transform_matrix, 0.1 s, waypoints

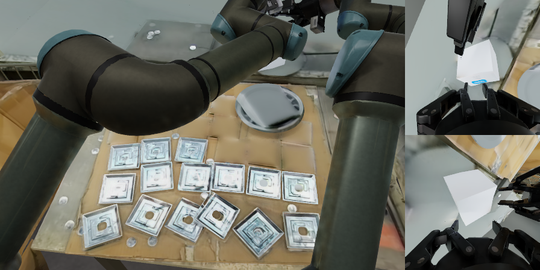R 950 -226 133, 42 69 -59, -34 73 60, 88. L 874 -125 121, 53 -8 -84, -81 -35 -48, 41. Camera -6 0 663, 64 3 -77, 2 -100 -2
right matrix: -0.840 -0.343 0.420 0.950 0.047 0.726 0.686 -0.226 -0.541 0.596 -0.594 0.133; gripper: 0.088
left matrix: 0.252 -0.806 0.535 0.874 -0.934 -0.347 -0.082 -0.125 0.252 -0.479 -0.841 0.121; gripper: 0.041

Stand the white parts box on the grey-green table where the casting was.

right matrix: -0.837 -0.339 0.430 0.945 0.054 0.731 0.681 -0.231 -0.545 0.593 -0.593 0.148
left matrix: 0.248 -0.807 0.535 0.864 -0.938 -0.339 -0.077 -0.120 0.244 -0.483 -0.841 0.136; gripper: 0.082
